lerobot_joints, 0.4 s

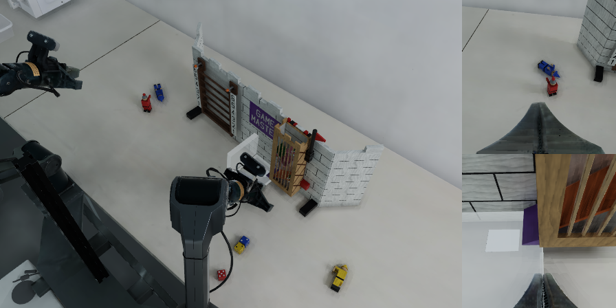R joints 41 120 -51 68 -31 -33, 400 -111 18, 75 -2 -66, -3 -100 -1, 2. L joints 10 31 -42 5 52 -6, 185 352 290, 78 23 -58, 28 -96 0, 0. Camera -108 -512 1010, 43 43 -79, 70 -71 -1
{"right_j1.pos": 40.9, "right_j2.pos": 120.2, "right_j3.pos": -50.8, "right_j4.pos": 68.4, "right_j5.pos": -31.1, "right_j6.pos": -32.7, "right_grip.pos": 2, "left_j1.pos": 9.7, "left_j2.pos": 31.2, "left_j3.pos": -42.0, "left_j4.pos": 5.0, "left_j5.pos": 52.3, "left_j6.pos": -5.7, "left_grip.pos": 0}

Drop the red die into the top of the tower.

{"right_j1.pos": 41.3, "right_j2.pos": 119.8, "right_j3.pos": -50.4, "right_j4.pos": 69.0, "right_j5.pos": -31.2, "right_j6.pos": -33.0, "right_grip.pos": 20, "left_j1.pos": 9.6, "left_j2.pos": 31.2, "left_j3.pos": -42.0, "left_j4.pos": 5.0, "left_j5.pos": 52.3, "left_j6.pos": -5.8, "left_grip.pos": 0}
